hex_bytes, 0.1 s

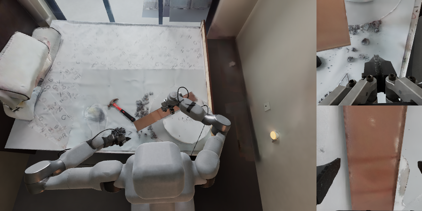R 65 1331 480, -8 99 14, -47 -16 87, 100. L -246 1291 209, 59 78 22, 35 0 -94, 0. Camera 1487, -2 93 36, 100 2 0

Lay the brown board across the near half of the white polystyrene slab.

81080482580180C7F50067EA8087E3800800800FFF
